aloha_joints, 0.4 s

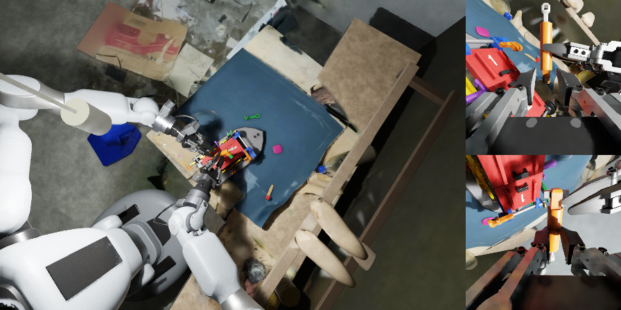R joints 13 62 -85 111 -67 -35 -47, 501 84 171, 75 44 -49, -16 84 52, 17. L joints 15 -27 54 -89 -93 1 38, 476 114 157, 36 -90 -23, -64 -42 64, 31. Camera 463 -40 1087, 8 11 -99, 81 -59 0
[0.258, -0.474, 0.943, -1.553, -1.619, 0.022, 0.667, 0.31, 0.224, 1.090, -1.491, 1.934, -1.175, -0.618, -0.816, 0.18]

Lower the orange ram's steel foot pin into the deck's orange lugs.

[0.256, -0.500, 0.943, -1.547, -1.617, 0.022, 0.648, 0.31, 0.224, 1.090, -1.491, 1.934, -1.175, -0.618, -0.816, 0.00]
